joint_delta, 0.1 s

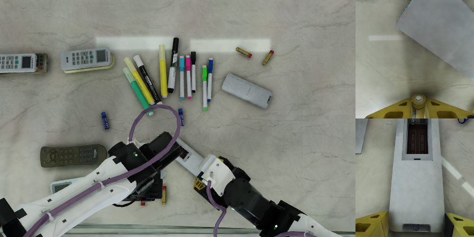R joints 56 84 13 30 4 4, 186 -59 14, 48 57 -67, 77 -64 1, 44. L joints -50 101 56 -51 8 -50, 143 92 13, -20 0 -98, -1 -100 0, 9. Camera 151 -1 847, 20 1 -98, 0 -100 -1

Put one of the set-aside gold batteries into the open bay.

R500500500500500500490 L502471531454500490495
